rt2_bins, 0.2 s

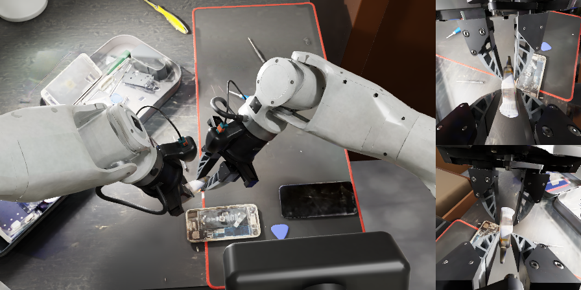R 388 68 79, -26 59 -76, 92 40 0, 19. L 372 109 80, 13 -40 -91, -94 -33 1, 27. Camera -38 73 910, 52 -3 -86, -6 -100 0

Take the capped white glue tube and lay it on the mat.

0 128 128 128 128 128 128 226 128 128 128 128 128 128 195
